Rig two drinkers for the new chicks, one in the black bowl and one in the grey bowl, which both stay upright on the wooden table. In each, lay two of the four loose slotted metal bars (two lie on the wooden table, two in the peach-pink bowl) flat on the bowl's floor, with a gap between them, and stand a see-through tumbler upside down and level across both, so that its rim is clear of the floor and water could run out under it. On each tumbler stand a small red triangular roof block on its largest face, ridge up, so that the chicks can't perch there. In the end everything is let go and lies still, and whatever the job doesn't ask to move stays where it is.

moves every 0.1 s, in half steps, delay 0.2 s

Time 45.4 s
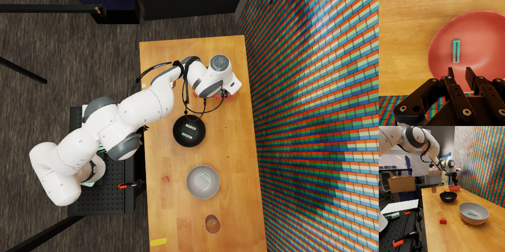C583 R551791333521598499499501600027e442692271

R493498498
R495500497
R495500497
R495500497
R495500497
R495500497
R500516500500496500500
R503532503500490500500
R505554505500486500500
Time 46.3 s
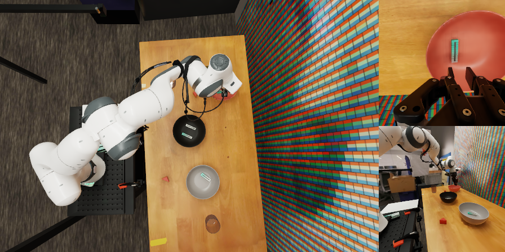C583 R551791334520598500499501600027e442692271

R508572508501486498500
R511580510503490497500
R511580510503494497500
R510568508503496497500
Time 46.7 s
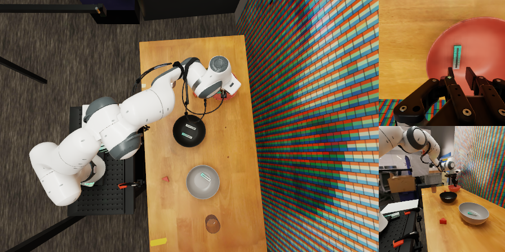C583 R549799333519598499493502600027e443695272

R510554508505498497500
R513538509505498495500
R512530507505498495500
R512518507505500495500
